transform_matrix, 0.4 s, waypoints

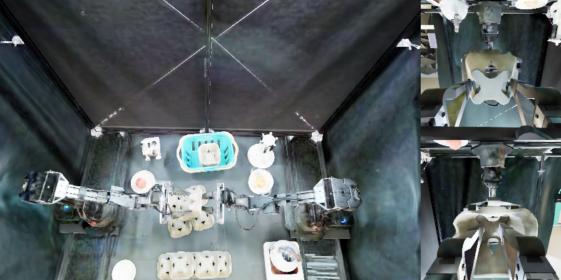R 5 32 243, 1 100 -4, -100 1 0, 23. L 1 59 249, 1 -100 1, 100 1 -1, 55. Camera -223 -3 1254, 44 -1 -90, 2 -100 2
right matrix: -0.005 -1.000 0.009 0.005 -0.037 0.009 0.999 0.032 -0.999 0.005 -0.037 0.243; gripper: 0.023
left matrix: -0.007 1.000 0.009 0.001 -0.013 0.009 -1.000 0.059 -1.000 -0.007 0.013 0.249; gripper: 0.055

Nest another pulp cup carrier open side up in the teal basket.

right matrix: 0.003 -1.000 -0.002 0.001 -0.024 -0.002 1.000 0.032 -1.000 -0.003 -0.024 0.248; gripper: 0.022
left matrix: -0.006 1.000 0.010 0.001 -0.008 0.010 -1.000 0.059 -1.000 -0.006 0.008 0.247; gripper: 0.022
